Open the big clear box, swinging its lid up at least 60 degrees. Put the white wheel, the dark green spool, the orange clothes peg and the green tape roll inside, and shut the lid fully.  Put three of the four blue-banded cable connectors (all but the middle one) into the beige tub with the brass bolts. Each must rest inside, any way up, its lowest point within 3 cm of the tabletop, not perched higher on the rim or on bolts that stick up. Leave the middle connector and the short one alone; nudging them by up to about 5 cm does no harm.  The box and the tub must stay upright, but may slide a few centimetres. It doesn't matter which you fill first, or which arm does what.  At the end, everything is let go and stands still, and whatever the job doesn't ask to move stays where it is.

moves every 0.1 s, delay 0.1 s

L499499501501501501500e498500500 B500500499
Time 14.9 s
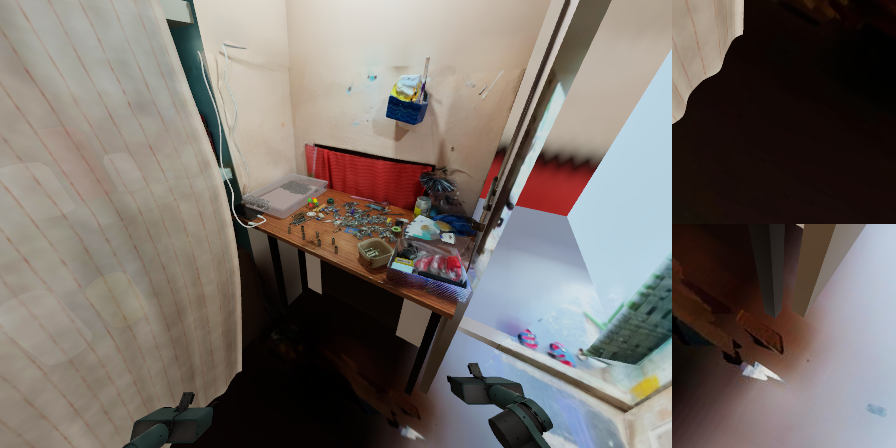C532 R603703339501581558600498501086e610641223 L400708322501579562600498502086e395641205 E500532

L495495505502504504500e493499501
L489489512504507507500e486499504
L485481519507511510500e478498506
L481474524509515514500e471496507
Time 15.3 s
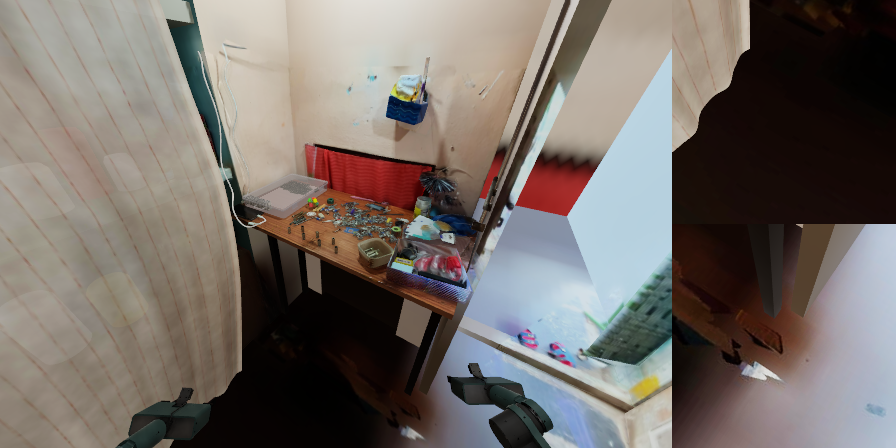C532 R603703339501581559600498501086e610641223 L396703327500575566599507492086e389640207 E500532

L480468528510518517500e466494510
L479461532512520520500e461491513
L480454534514522523500e456487515
L484448534515525526500e452482517
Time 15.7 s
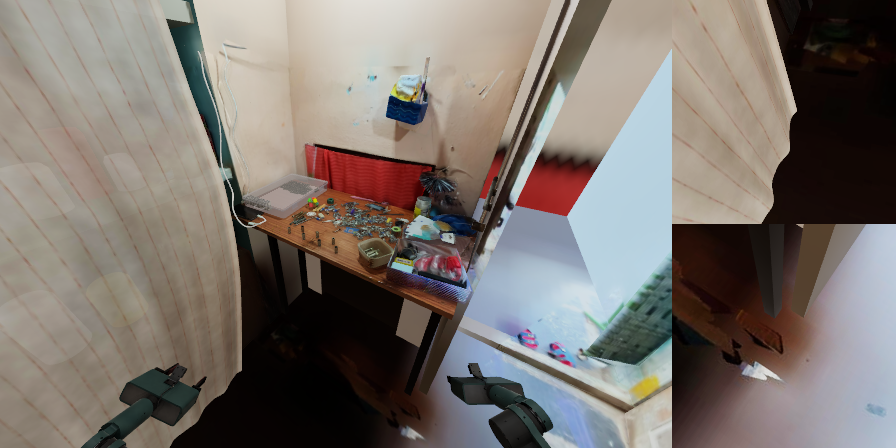C532 R602703339501581559600498501086e610641223 L387686341501562579587538469086e374636212 E500532

L488443534515527529500e450477520
L492439532516528532500e449472522
L498436528517530534500e448465523
L505435523517531535500e449458524
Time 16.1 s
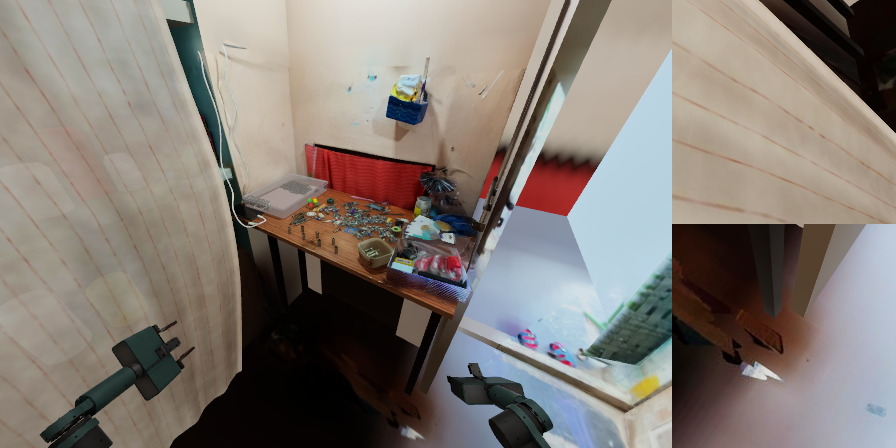C532 R602703339501581559600498501086e610641223 L384660355512544589541579455086e353624220 E500532

L510436518517531537500e451452525
L515439511518532538500e455446525
L519443504518533539500e459439524
L522449497518533540500e464434523
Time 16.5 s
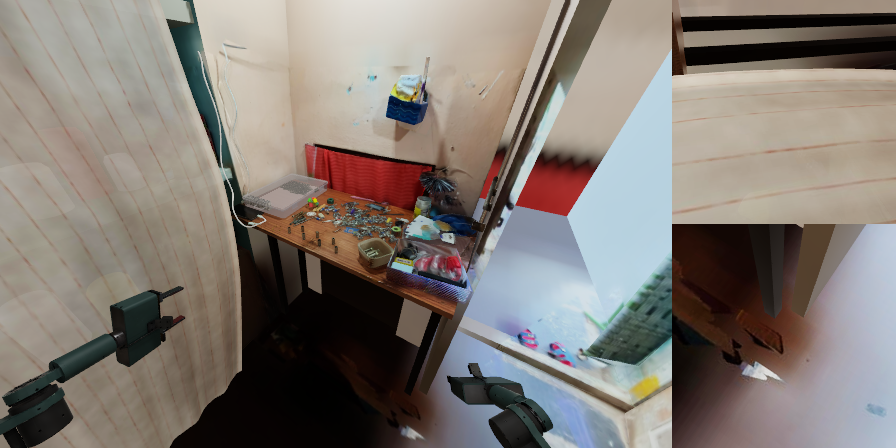C532 R602703339501581559600498501086e610641223 L389636360531534589481594471086e336606229 E500532

L523455490517533540500e471430522
L522463483517533540500e477426519
L520470477516533539500e485425516
L517477472515533539500e491422514
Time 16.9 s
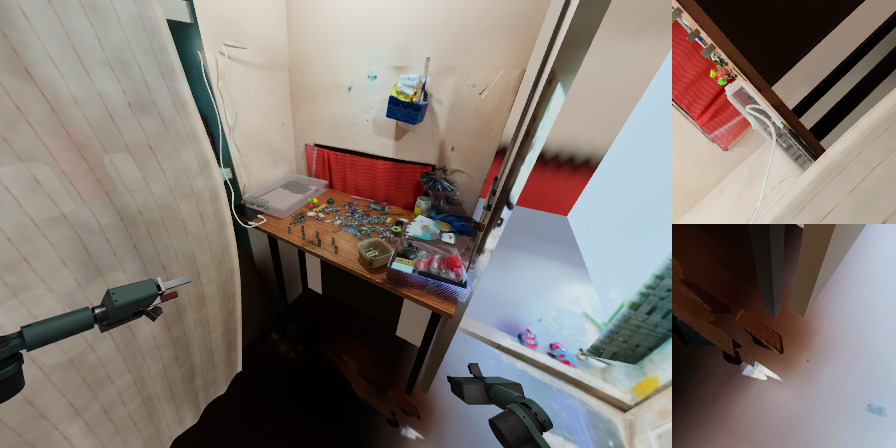C532 R602703339501581559600498501086e610641223 L400616354554539575423559525086e324572238 E500532

L513482469512531536500e499421511
L508488467511531534500e506424508
L502492465510531533500e512428505
L498494464508529531500e517431502
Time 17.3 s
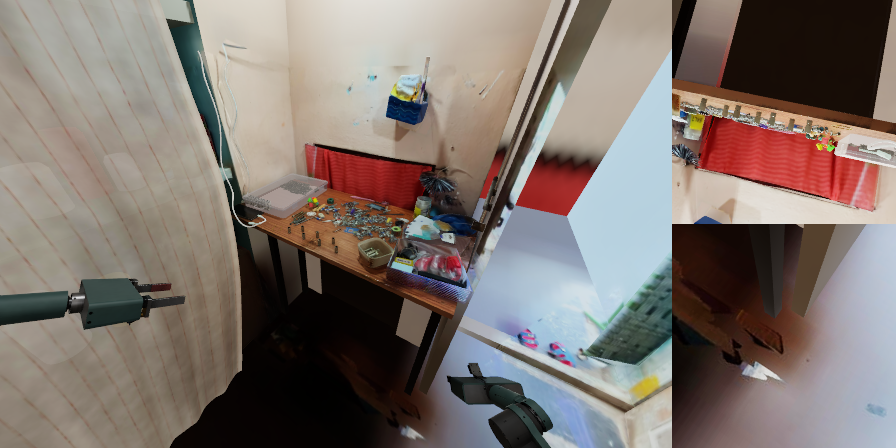C532 R602703339501581559600498501086e610641223 L405609340560557556427511568086e326541242 E500532

L494496464506528530500e522435500
L490497465504526527500e525441498
L487498465503525524500e527446496
L485498467501522522500e529452495
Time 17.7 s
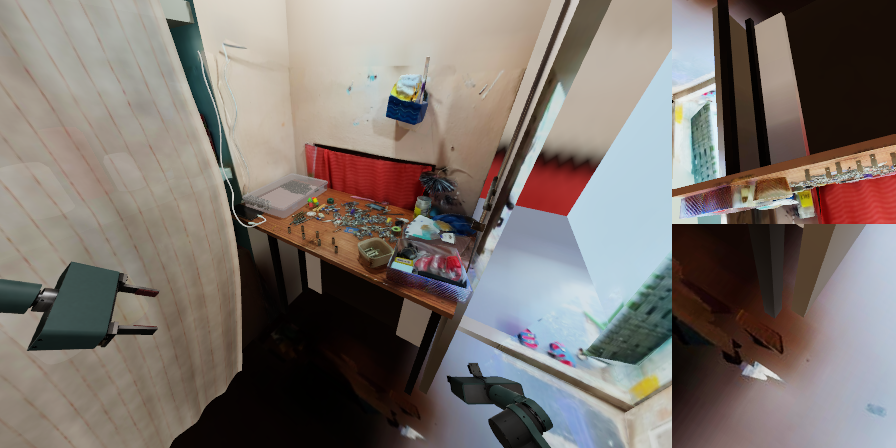C532 R602703339501581559600498501086e610641223 L402607325552577538462481591086e335516241 E500533

L484498470500520520500e529458494
L484498473500518517500e528465494
L486497476499515514500e526470494
L488497479498512512500e523476495
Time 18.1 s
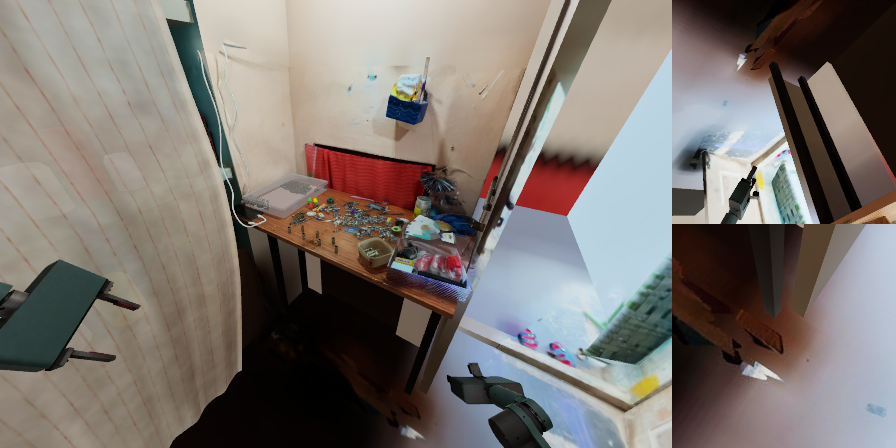C532 R602703339501581559600498501086e610641223 L396606314539588526493475597086e346501239 E500533

L489498483498509509500e518482496
L492499488499507507500e513488497
L495500493499504504500e508493499
L497501497e503497500
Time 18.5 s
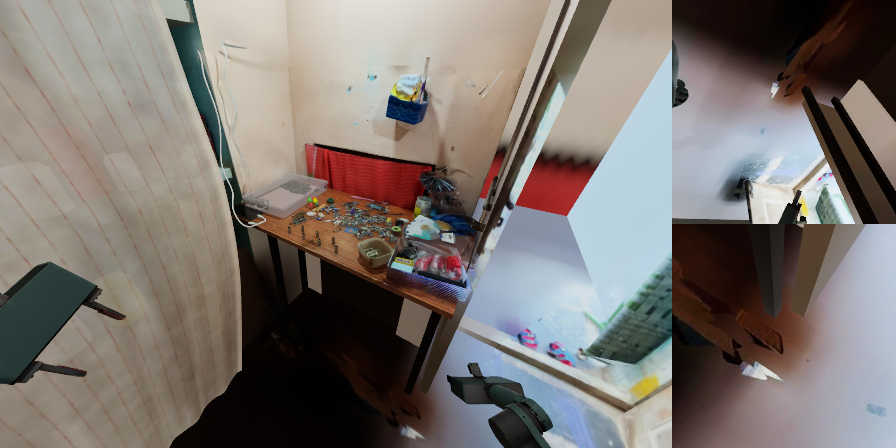C532 R602703339501581559600498501086e610641223 L393605309533592520506477597086e351495237 E500533

hold
hold
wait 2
L496500501499500501500e503498501
L484496505498498505500e510493503
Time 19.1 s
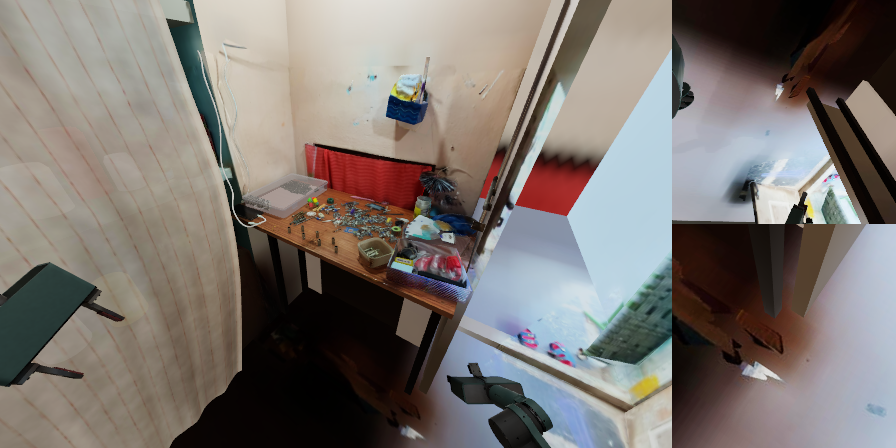C532 R602703339501581559600498501086e610641223 L392605309532593520506477597086e354493238 E500533

L469489510496496510500e521486505
L459479514495495514500e532481508
L457468518494494517500e541479512
L462455521494493519500e549480516
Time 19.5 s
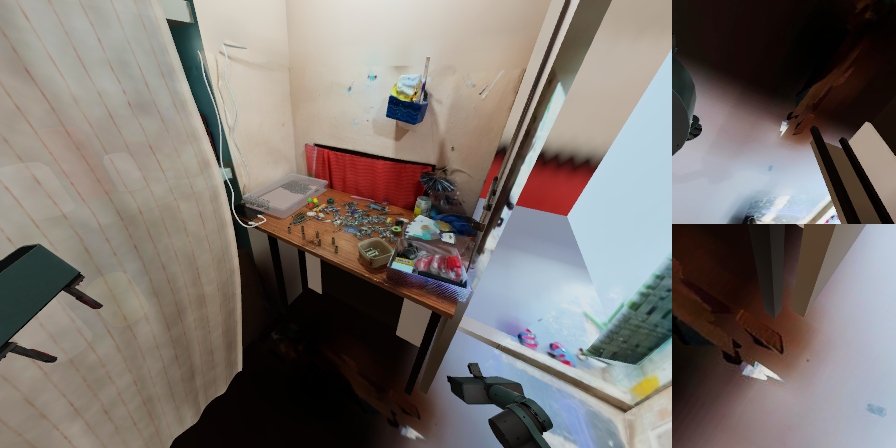C532 R602703339501581558600498501086e610641223 L376596314512598514502485599086e366487241 E500532

L473445524494493520500e556482518
L490438526495494519500e561487521
L511437525495496518500e564493522
L531440523496498518500e565499522
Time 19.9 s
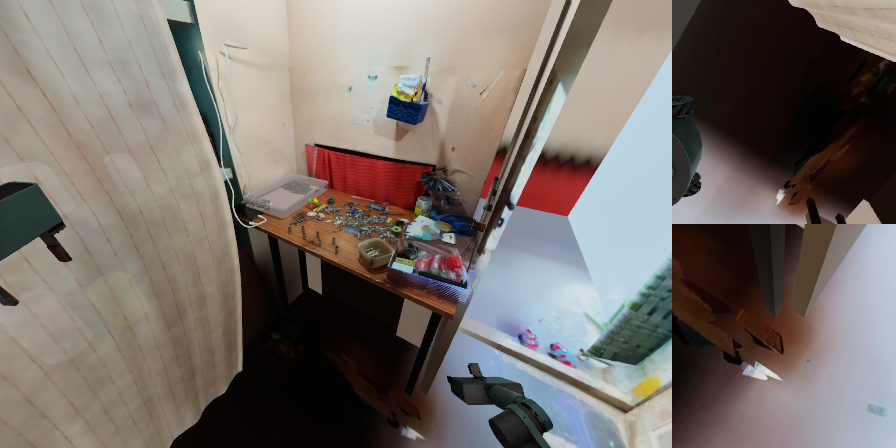C532 R602703339501581558600498501086e610641223 L370573323487599508496492600086e386482248 E500532

L547448519497499516500e563504520
L556458514497500513500e558509518
L559470509496502511500e551512516
L554480504497502509500e542512512
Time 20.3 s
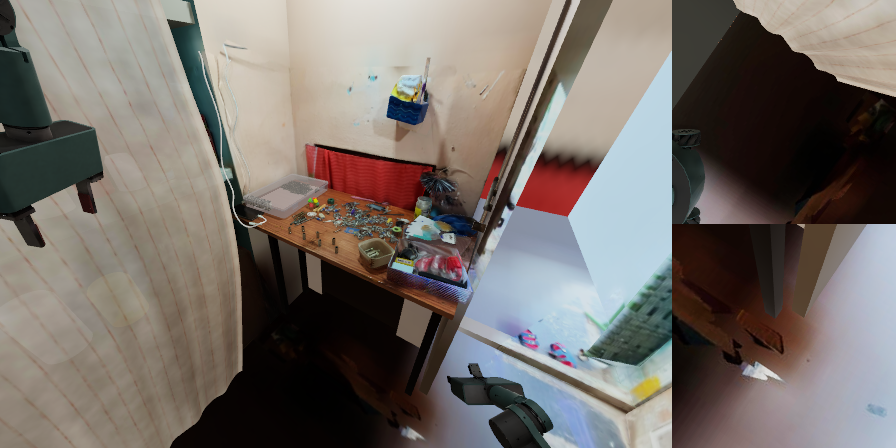C532 R602703339501581558600498501086e610641223 L393550331465594502497497600086e412483256 E500532

L543489500498502506500e531510508
L526495499498502503500e518507504
L510499500e507503503
L501500500
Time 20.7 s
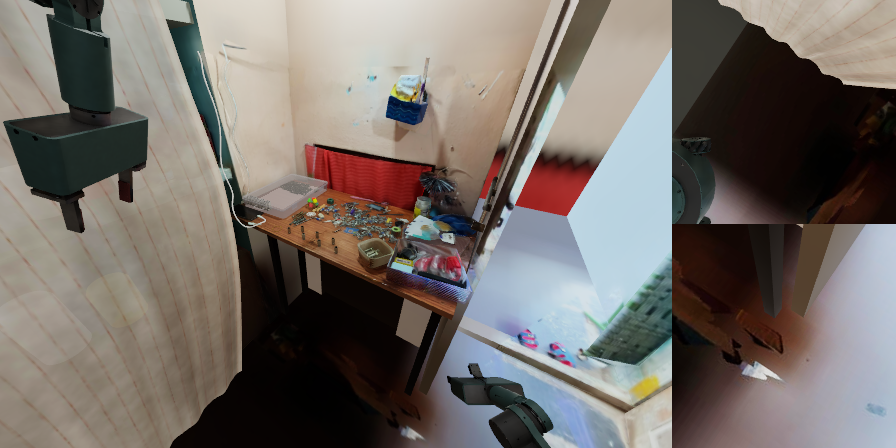C532 R602703339501581558600498500086e609641223 L406547331460592501499499600086e422486258 E500532

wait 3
B505502496
B509503493
B514505490
B517506488
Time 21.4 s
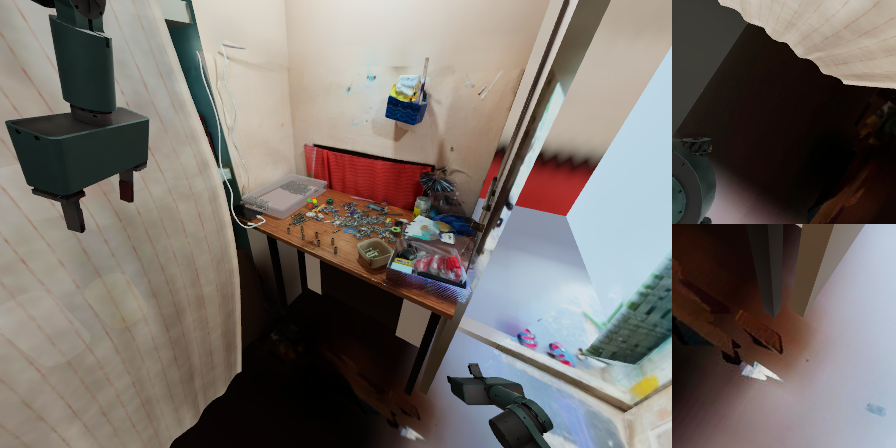C532 R603703339501581558600498500086e609641223 L406547333460592501500499600086e423487260 E500532

B518507487
B518507487
B518507487
B518507487
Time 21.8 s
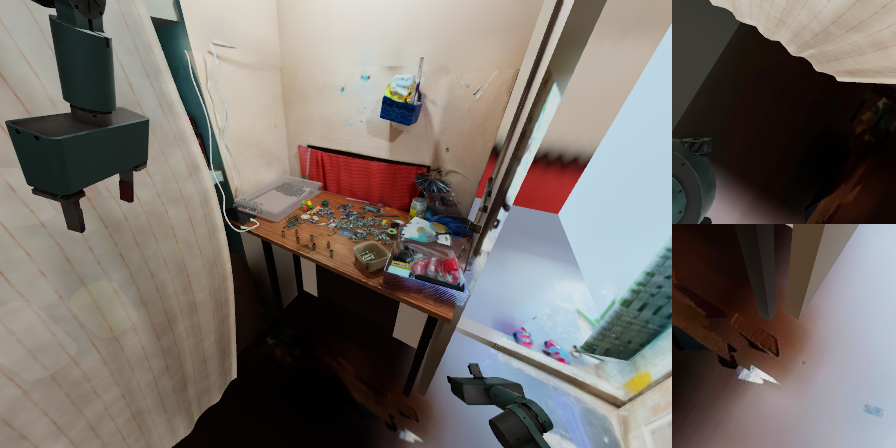C532 R602702340502581558600498499086e608640224 L406547335460592501500499600086e422486262 E500532

B518506487
B518506487
B518506487
B518507487
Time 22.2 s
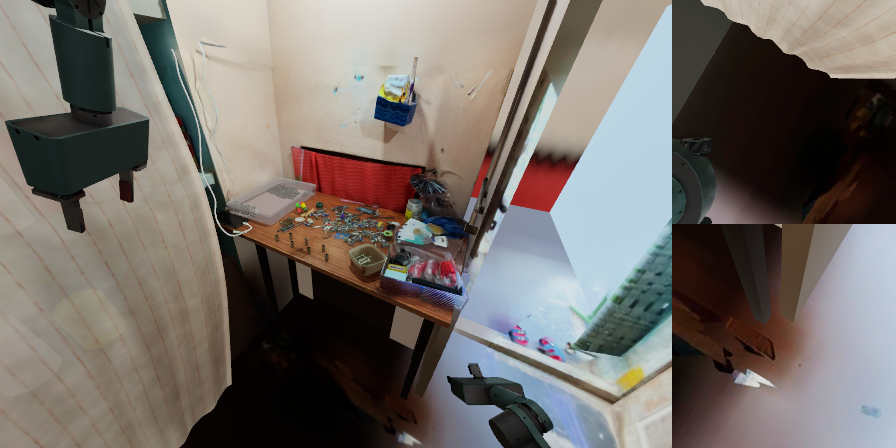C532 R600705336501581558600498500086e607642221 L404549330460592501500499600086e420488257 E500532

B518507487
B518507487
B517507487
B517507487
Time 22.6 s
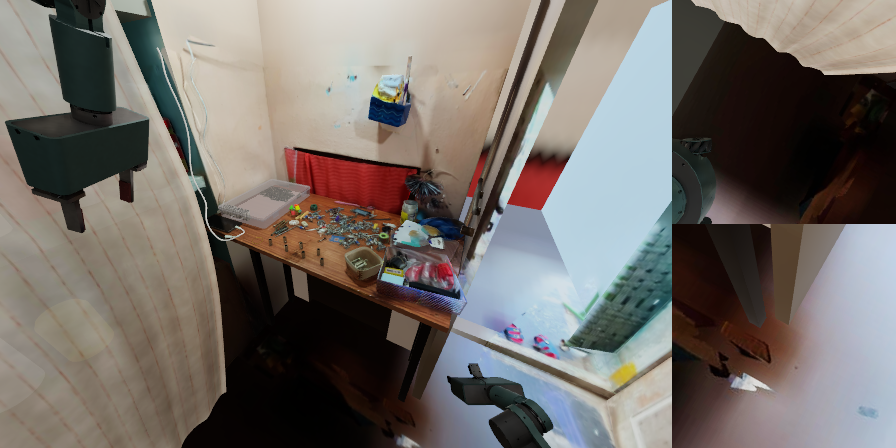C533 R607702341501581558600498501086e614640225 L410547333460592501499499600086e427486261 E500532

B517507487
B518506487
B518506487
B518506487
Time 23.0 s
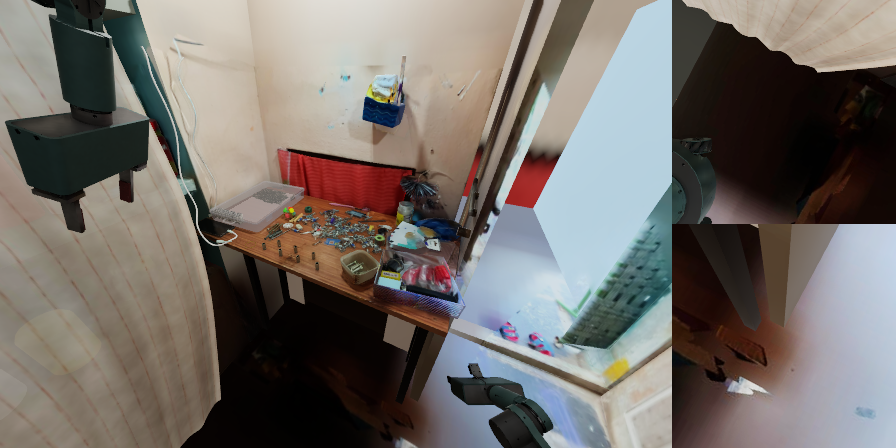C532 R599703339502581558600498499086e604641223 L402547334460592501501499600086e418487261 E500532

B518507487
B518507487
B518507487
B518507487
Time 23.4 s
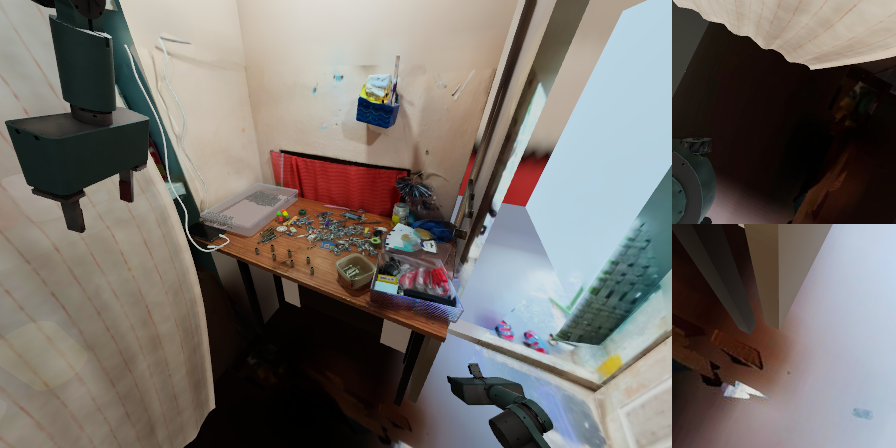C532 R604704339502581558600498499086e609642224 L407549335460592501500499600086e423488262 E500532

B518507487
B518507487
B517507487
B517507487
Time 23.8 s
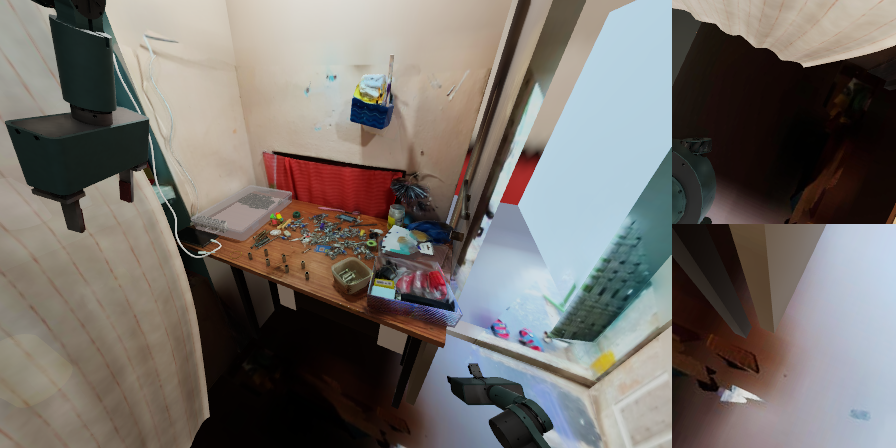C532 R601704341501581558600498500086e608642225 L404549334460592501499499600086e421488261 E500532

B517507487
B518506487
B518506487
B518506487
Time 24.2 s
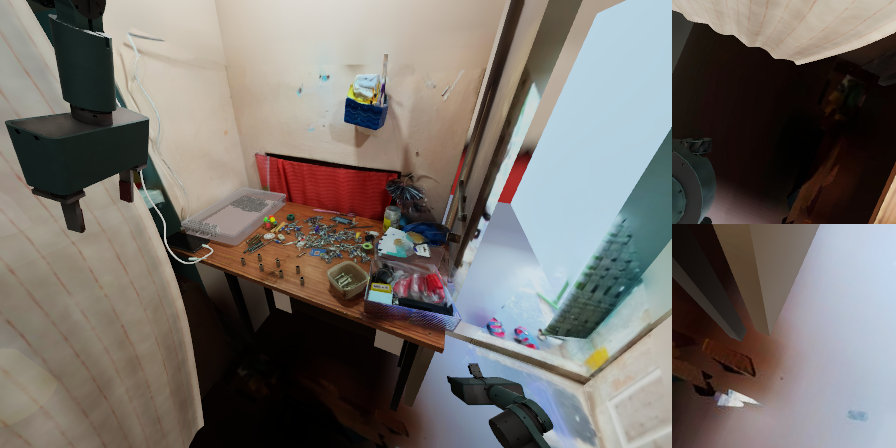C532 R602700339501581558600498501086e609638223 L405545331460592500499499600086e422484258 E500532

B518507487
B518507487
B518507487
B518507487
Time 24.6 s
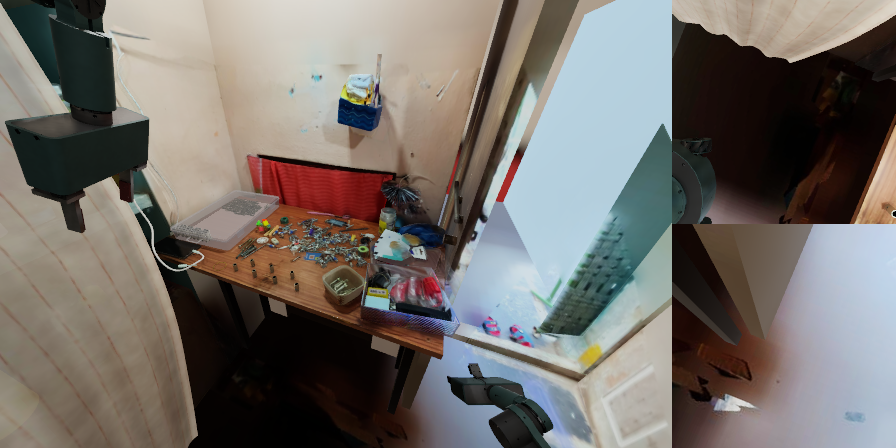C532 R604701339502581558600498499086e610639224 L407545335460592501501499600086e423485262 E500532

B517507487
B517507487
B517507487
B517507487
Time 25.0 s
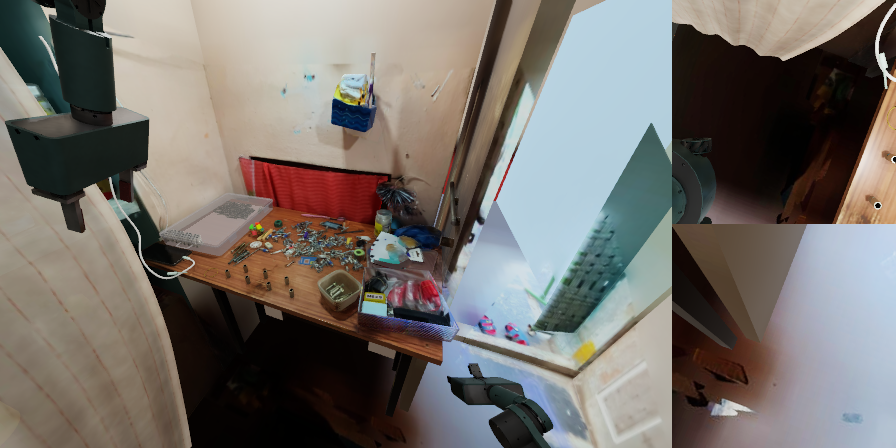C532 R601703339502581558600498499086e607641223 L404548334460592501500499600086e420487261 E500532

B518507487
B518507487
B518507487
B518507488
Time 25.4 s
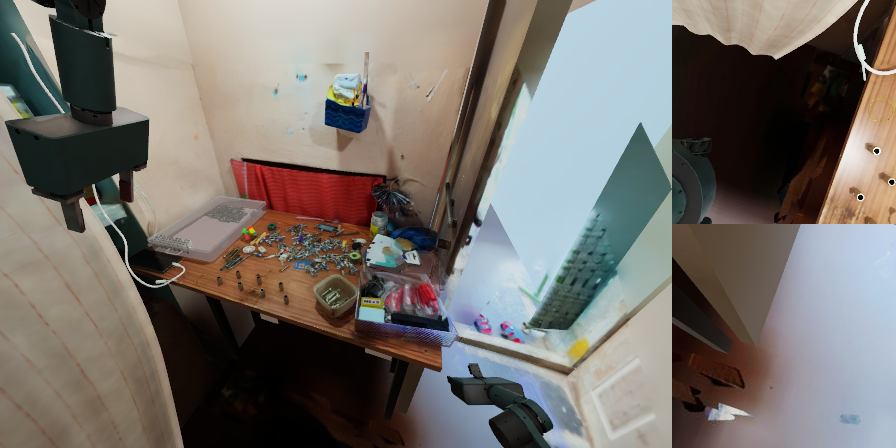C533 R603705341501581558600498500086e610643225 L406549334460592501499499600086e423489261 E500532

B518507487
B517507487
B517507487
B517506487
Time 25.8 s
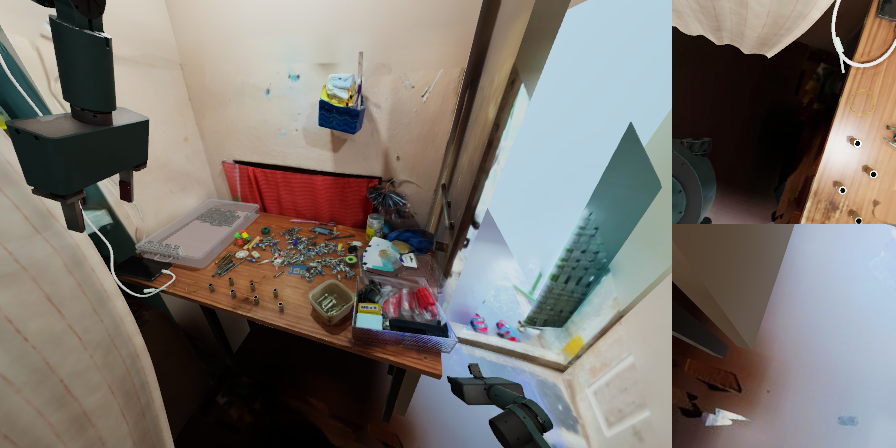C532 R602701340502581558600498500086e608639224 L405546334460592501500499600086e421485261 E500532

B518506487
B518506487
B518507487
B518507487
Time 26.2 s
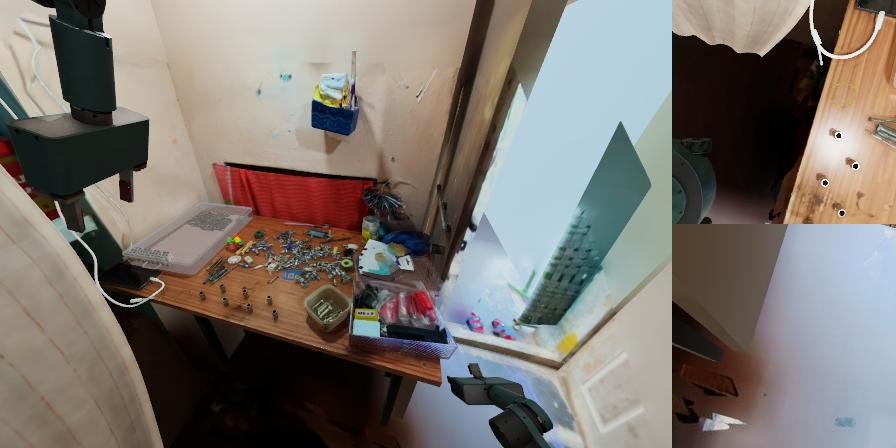C532 R603700340502581558600498500086e609637224 L406544334460592501500499600086e422483261 E500532

B517507487
B517507487
B517507487
B518507487
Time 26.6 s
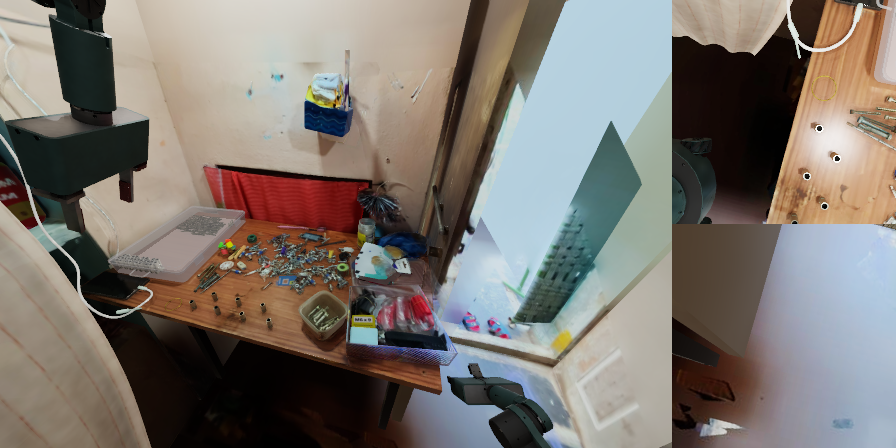C532 R606701339502581558600498499086e612639223 L409546334460592501501499600086e425485261 E500532

B518507487
B518507487
B518507487
B517506487
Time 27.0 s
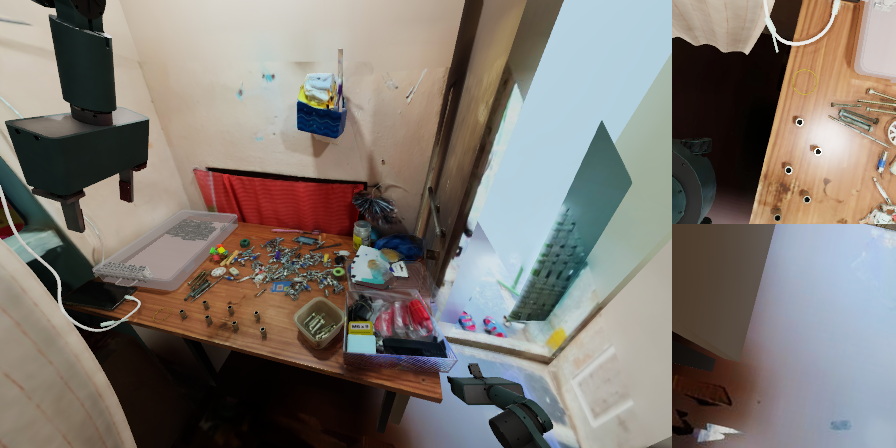C534 R605709337501581558600498501086e612646222 L408553329460592500499499600086e425492256 E500532

B517506487
B517506487
B518506487
B518506487
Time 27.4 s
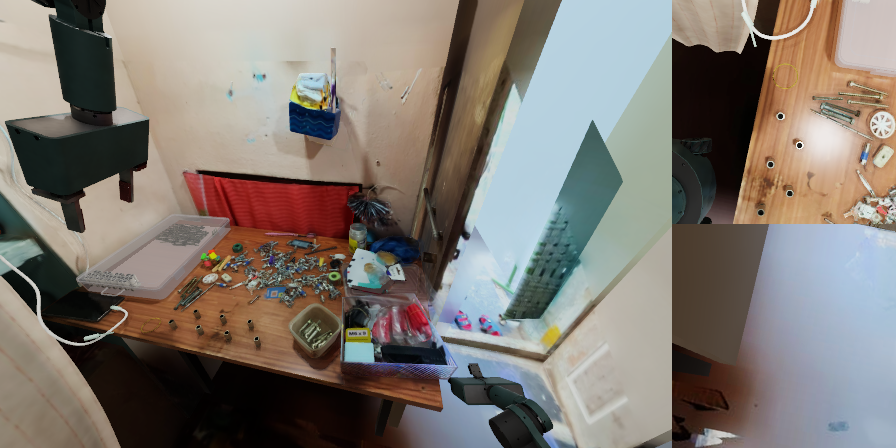C533 R601702338501581558600498501086e608640222 L404547330460592500499499600086e421486258 E500532

B518506487
B518506487
B518505487
B518505487
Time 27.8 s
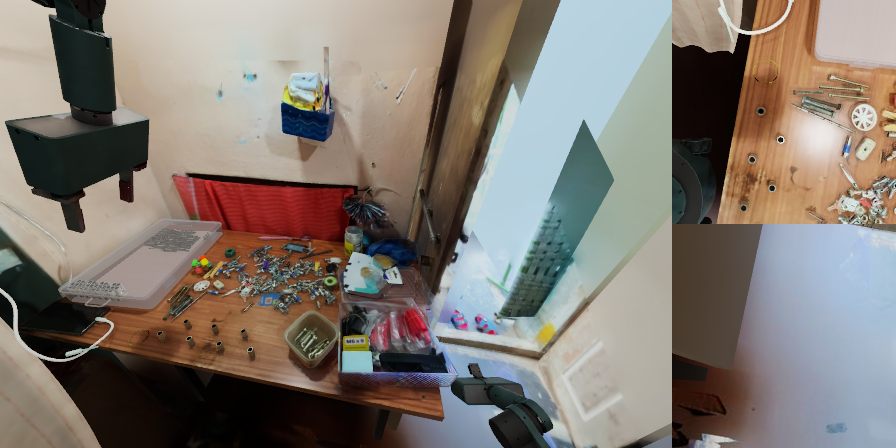C533 R603703341501581558600498501086e610641225 L406547333460592501499499600086e423487261 E500532

B518505487
B518505487
B518506487
B518506487
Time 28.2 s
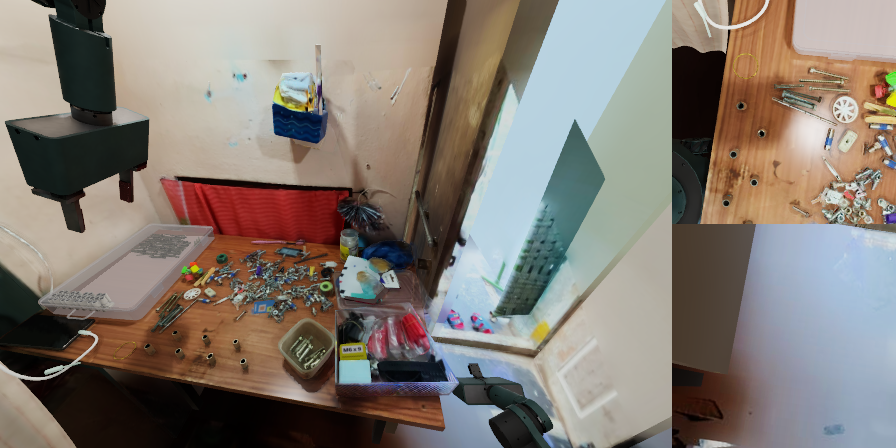C532 R607705338502581558600498499086e612643222 L410549334460592501501499600086e426489261 E500532

B518506487
B519505487
B519505487
B519505487
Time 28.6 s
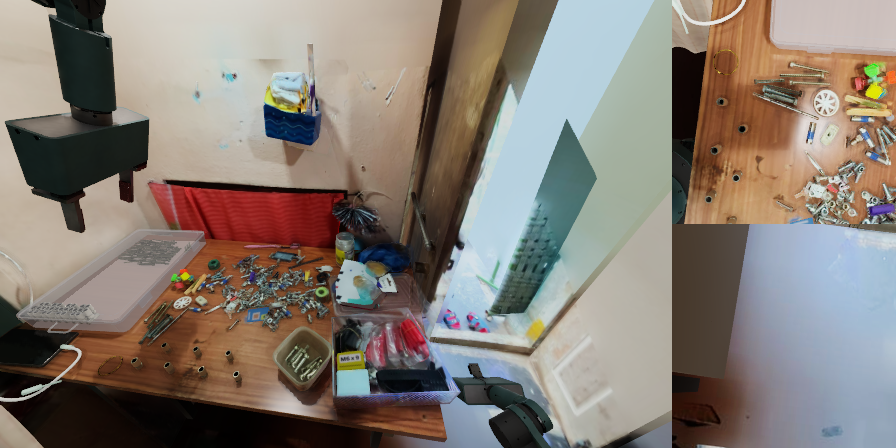C532 R602699343502581558600498499086e608637227 L405544337460592501500499600086e422483265 E500532

B518505487
B518505487
B518505487
B518506487
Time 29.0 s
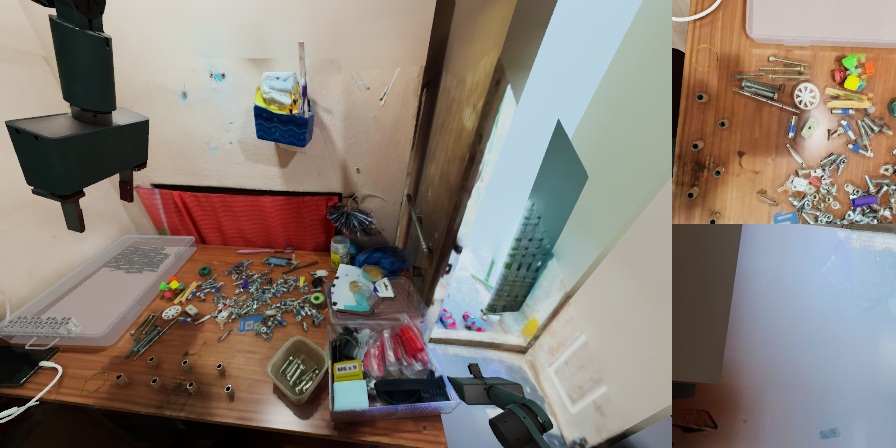C533 R607703340502581558600498499086e612641225 L410547336460592501501499600086e426487263 E500532

B518506487
B518506487
B518505487
B518505487
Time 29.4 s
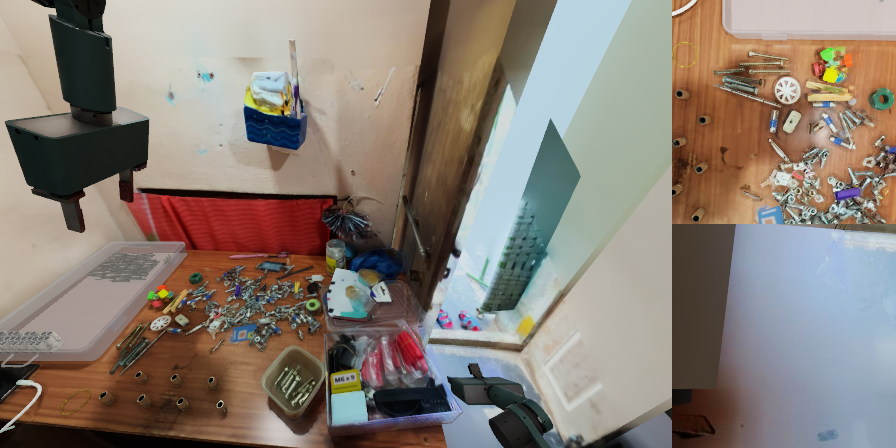C532 R602702339502581558600498499086e608640224 L406547334460592501500499600086e422486261 E500532

B518505487
B518505487
B518506487
B518506487
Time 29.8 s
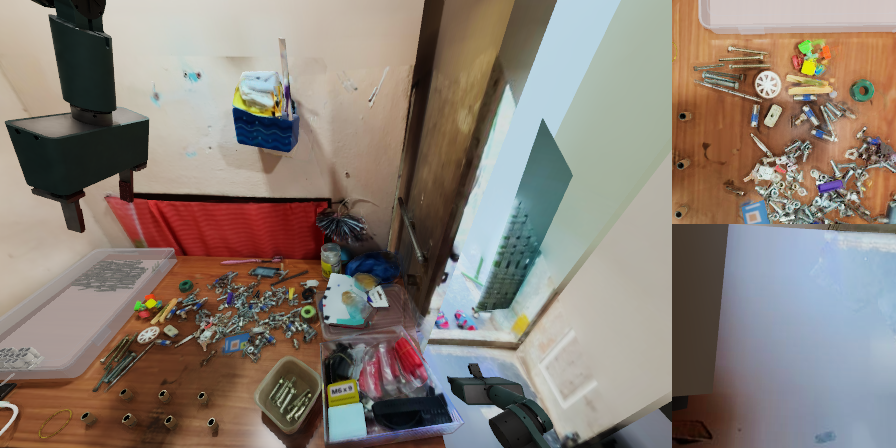C533 R606703336502581558600498499086e612640220 L409547330460592501500499600086e425486258 E500532

B518506487
B518506487
B518505487
B514504491
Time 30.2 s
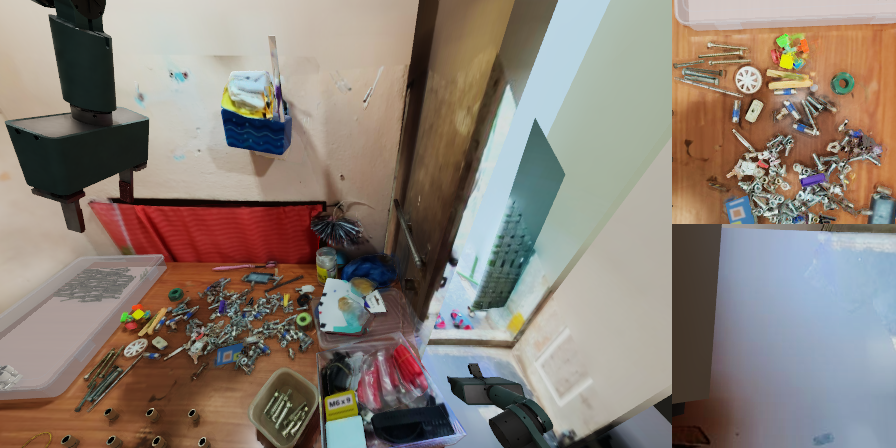C533 R600705338501581558600498500086e607643222 L403550331460592501499499600086e420489258 E500532

B509502495
hold
hold
hold
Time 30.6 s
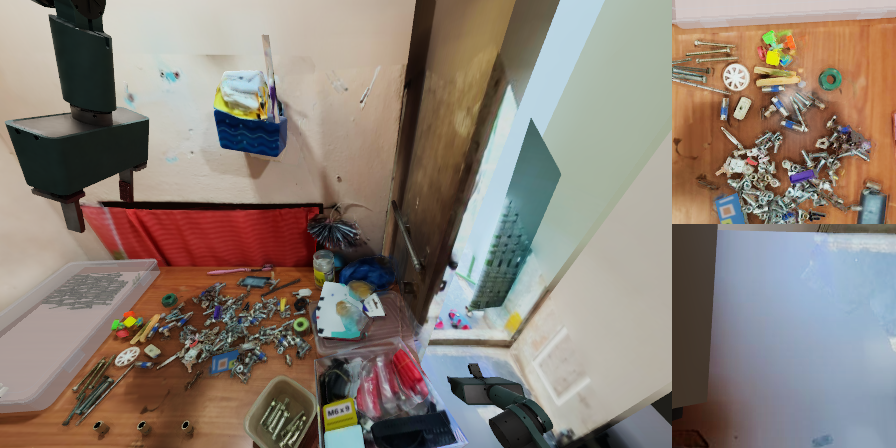C532 R605702336501581558600498500086e612640220 L408547329460592501499499600086e425486256 E504537

E600613
E600613
E557570
E513518
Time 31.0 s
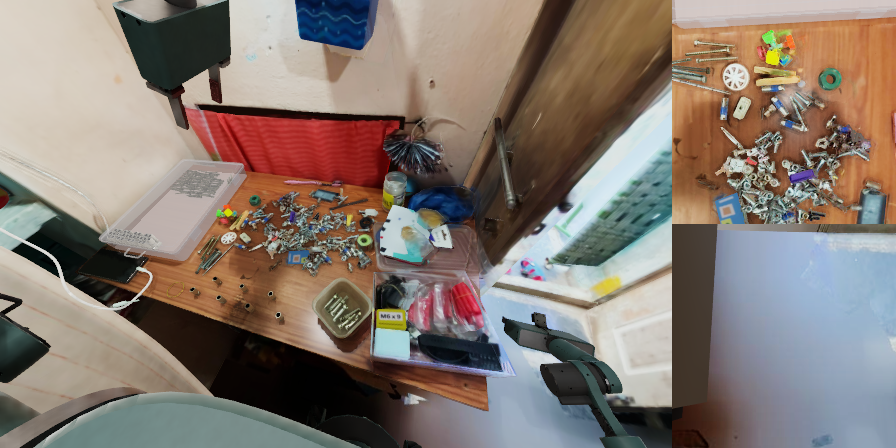C550 R625696301519581555596498470086e597634189 L436541354462592513529499596086e430480279 E518552

hold
hold
L499507506501499502500e504503504
L493527522503498506500e513513516
L486551540504497511500e523526529
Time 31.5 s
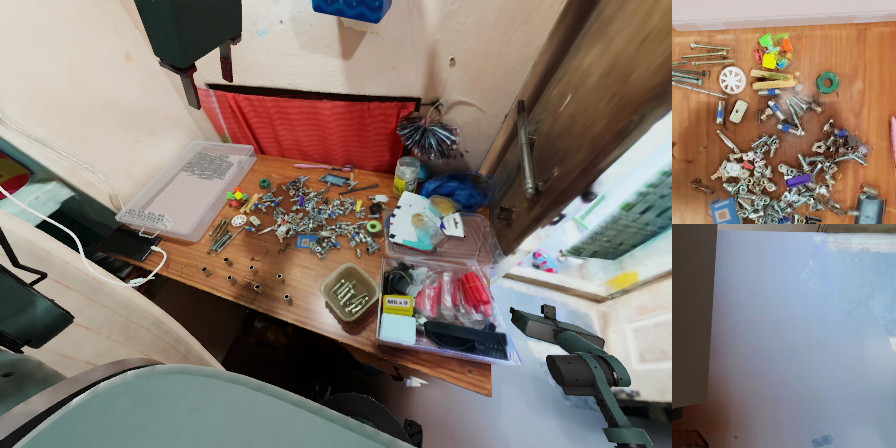C554 R628695296521581555594498466086e595633185 L439545360459590516532498595086e435483286 E520555

L479571551505497516500e531539539
L476585553506500519500e535550541
L475591548506504519500e534557537
L477590539505508518500e531559530
